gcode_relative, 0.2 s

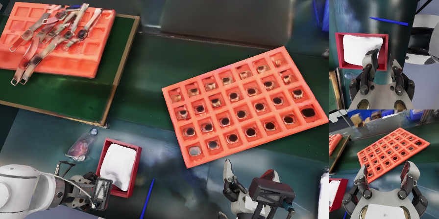R 381 -267 178, 93 8 -36, 1 -98 -20, 98. L 218 98 77, 5 -49 -87, -100 -9 -1, 28. Camera 338 -135 710, 25 18 -95, 24 -96 -12

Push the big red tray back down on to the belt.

T1 G91 G1 X22.0 Y-19.1 Z-14.8 A9.0 B4.9 C-4.7 S67.8
T2 G91 G1 X24.2 Y-33.2 Z11.9 A-0.6 B-2.1 C2.4 S48.5
